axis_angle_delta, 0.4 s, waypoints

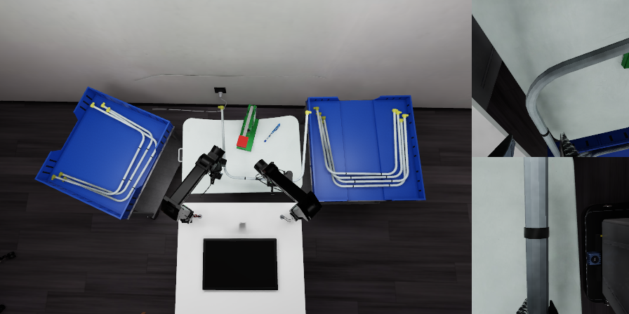R 186 -182 146, -2 -23 -97, -100 9 0, 13. L 235 92 236, -4 -29 -96, 93 -35 7, 33. Camera 6 3 1712, 20 1 -98, -3 -100 -2

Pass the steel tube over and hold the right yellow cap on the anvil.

right position: -1.8 9.5 -0.2; rotation: -0.14 0.00 -0.99 14.1; gripper: 0.0
left position: -0.9 -1.4 -3.6; rotation: -0.05 0.98 -0.18 5.0; gripper: 3.4
